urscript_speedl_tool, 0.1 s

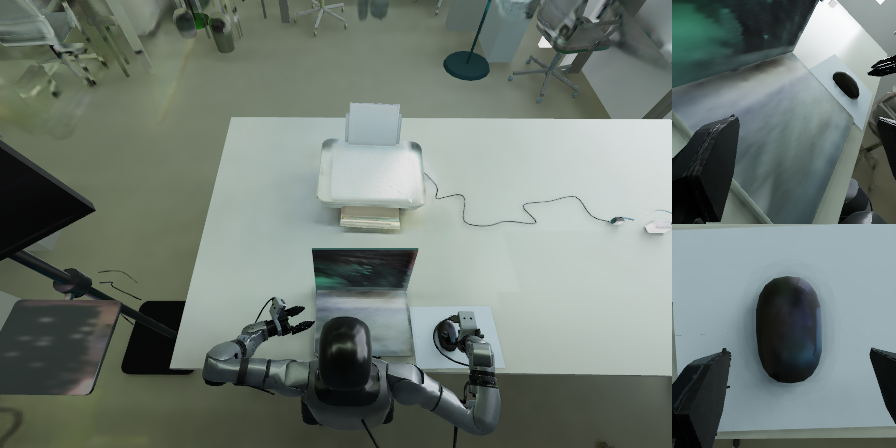R 382 1107 240, 0 90 44, 100 0 -2, 79. L -105 1059 290, 89 22 40, 45 -58 -68, 79. Camera 1204, -1 86 51, 100 1 0

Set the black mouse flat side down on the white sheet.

halt
